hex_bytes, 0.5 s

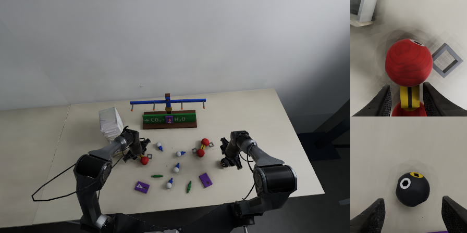R 241 907 352, -2 100 -1, 35 -1 -94, 63. L -222 951 393, -1 100 0, 73 1 69, 35. Camera 983, -2 83 56, 100 3 0

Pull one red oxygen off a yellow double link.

8008008008008008005E48057F78058027FD7E9FFF
